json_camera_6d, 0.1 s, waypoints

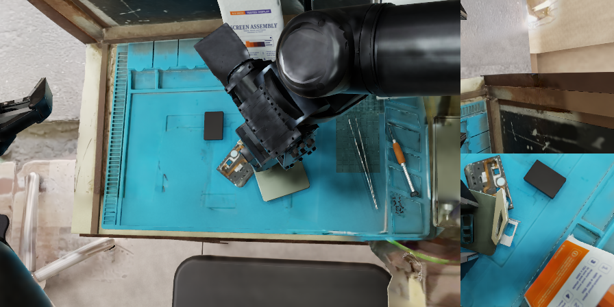R 69 -7 725, 15 18 97, 82 -57 -2, 50. L -281 -99 690, 24 -69 68, 97 10 -24, 107. Camera 726, -23 -19 -96
{"right": {"position": [0.069, -0.007, 0.725], "rotation": [-0.549, -0.802, 0.234, 0.822, -0.569, -0.020], "gripper": 0.050}, "left": {"position": [-0.281, -0.099, 0.690], "rotation": [-0.100, -0.713, -0.694, 0.965, 0.100, -0.242], "gripper": 0.107}}

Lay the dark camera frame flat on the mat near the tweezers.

{"right": {"position": [0.068, -0.007, 0.727], "rotation": [-0.552, -0.800, 0.236, 0.820, -0.572, -0.019], "gripper": 0.026}, "left": {"position": [-0.281, -0.099, 0.690], "rotation": [-0.100, -0.713, -0.694, 0.965, 0.100, -0.242], "gripper": 0.107}}
